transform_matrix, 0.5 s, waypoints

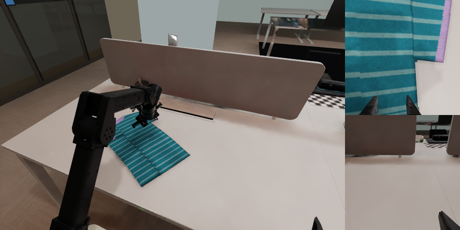R 246 -285 167, 100 7 -3, 7 -100 -2, 87. L 539 372 65, 39 33 -86, 88 -41 25, 28. Camera -39 6 603, 74 30 -60, 37 -93 0
right matrix: 0.027 0.067 0.997 0.246 -0.017 -0.998 0.068 -0.285 0.999 -0.019 -0.026 0.167; gripper: 0.087
left matrix: 0.273 0.878 0.394 0.539 0.851 -0.412 0.327 0.372 0.449 0.246 -0.859 0.065; gripper: 0.028

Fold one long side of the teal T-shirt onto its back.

left matrix: 0.285 0.881 0.377 0.571 0.837 -0.420 0.350 0.358 0.467 0.216 -0.857 0.041
